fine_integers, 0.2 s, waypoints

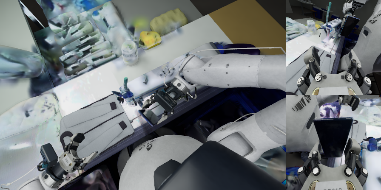R 220 -56 266, -24 91 -34, 97 23 -8, 76. L 247 201 249, 30 -95 -7, -91 -31 29, 97. Camera 174 4 816, 24 -13 -96, -48 -88 0
21956,-5648,26642,-12855,-15425,-8095,7580,24701,20143,24850,15761,-8321,11889,9670

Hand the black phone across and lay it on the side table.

23161,442,29243,-12257,-14336,-8873,5357,24862,16617,25885,14529,-9290,11717,9628
